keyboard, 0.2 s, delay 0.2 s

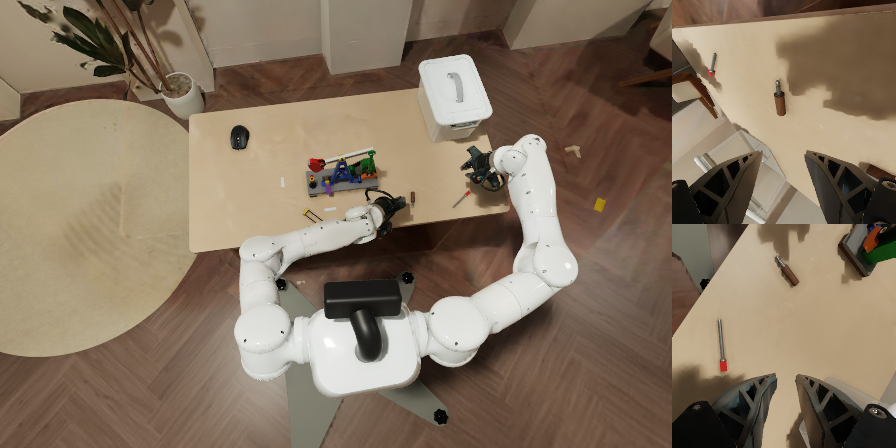R 427 1099 570, -28 92 28, -62 -39 68, 24. L 209 1197 520, 55 58 60, -77 63 10, 35. Camera 1280, 0 94 33, 100 0 0

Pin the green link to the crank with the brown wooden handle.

L> d14 f9 s2 i2 e1 j7 x1
